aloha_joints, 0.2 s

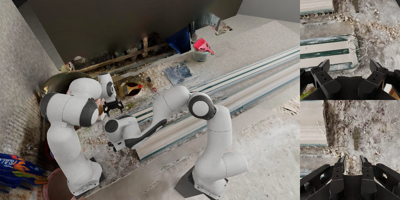R joints -42 49 70 -117 -62 123 -144, 175 192 113, 7 4 -100, -51 86 0, 30. L joints 5 14 34 -133 -23 119 122, 397 249 108, -42 -14 -90, -33 94 0, 85. Camera -185 -21 1215, 54 1 -84, 2 -100 0
[0.096, 0.247, 0.599, -2.324, -0.408, 2.076, 2.123, 1.00, -0.736, 0.851, 1.219, -2.043, -1.076, 2.146, -2.506, 0.35]

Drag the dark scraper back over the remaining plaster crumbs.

done
